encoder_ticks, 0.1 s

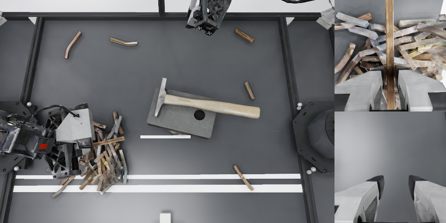R joints -44 14 6 21 48 -46, 291 -67 160, 7 50 -86, 99 -14 0, 27. L joints -14 -19 52 14 39 -36, -36 189 106, 7 -35 -93, -98 -22 1, 9. Camera -131 -13 704, 29 1 -96, 0 -100 -1
1549,2206,2117,2286,2597,1527,27,1888,1831,2637,2207,2489,1634,9

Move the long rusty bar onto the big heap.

1549,2206,2117,2286,2597,1527,28,1874,1822,2656,2222,2488,1610,0
